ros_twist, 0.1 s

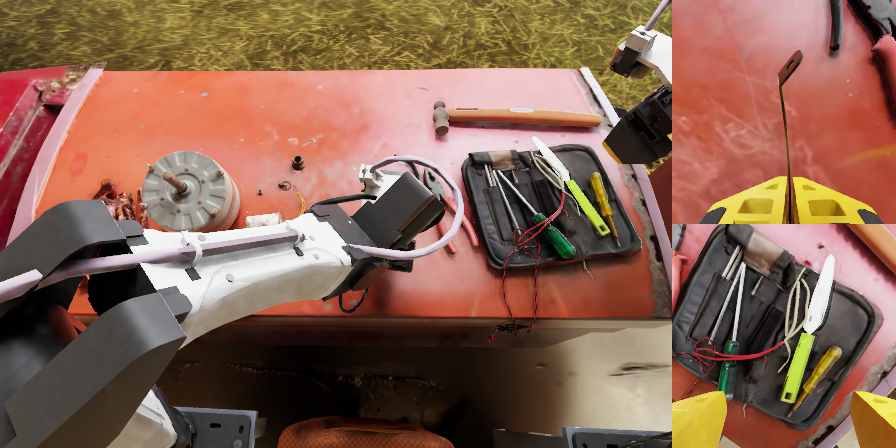R 385 -268 189, 21 20 -96, 66 -76 -1, 63. L 290 33 44, 48 -21 -85, -17 -97 15, 2. Camera 45 86 613, 42 4 -91, 5 -100 -2

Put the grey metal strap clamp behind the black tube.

right_twist: {linear: {x: 0.000, y: 0.000, z: 0.000}, angular: {x: 0.00, y: 0.00, z: 0.00}}
right_gripper: {position: 0.063}
left_twist: {linear: {x: -0.005, y: 0.008, z: -0.017}, angular: {x: 0.05, y: 0.01, z: 0.01}}
left_gripper: {position: 0.000}
